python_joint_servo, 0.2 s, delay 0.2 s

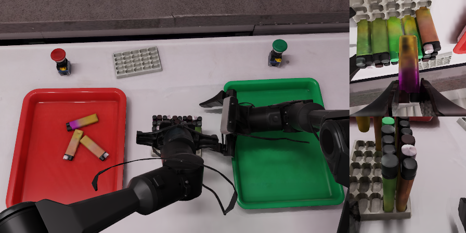R joints 3 125 -59 -93 -56 26, 374 -91 27, 19 83 -52, 98 -15 12, 100. L joints -62 109 -74 54 51 92, 328 -18 132, 71 4 -70, 8 99 14, 22. Camera -2 0 871, 43 -2 -90, -6 -100 0
right.servo_j([0.049, 2.180, -1.021, -1.619, -0.970, 0.462])
right.gripper.move(0.100)
left.servo_j([-1.076, 1.906, -1.288, 0.951, 0.895, 1.614])
left.gripper.move(0.022)

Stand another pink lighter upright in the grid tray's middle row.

right.servo_j([0.048, 2.182, -1.023, -1.638, -0.954, 0.471])
left.servo_j([-1.061, 1.972, -1.244, 1.011, 0.826, 1.528])
left.gripper.move(0.011)
